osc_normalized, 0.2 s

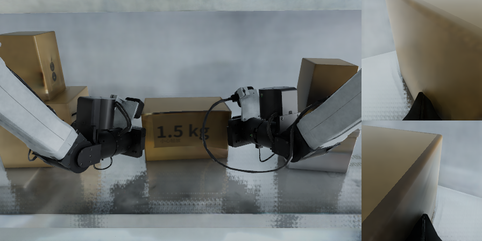R 463 -113 84, 88 41 -26, 42 -91 1, 0. L 442 119 64, 88 -37 -30, -39 -92 1, 0. Camera -160 4 369, 92 2 -40, 1 -100 -1

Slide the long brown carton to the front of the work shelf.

[-0.014, -0.036, -0.001, -0.006, 0.000, -0.032, 1.00, -0.020, 0.031, -0.016, 0.010, 0.010, 0.029, 1.00]
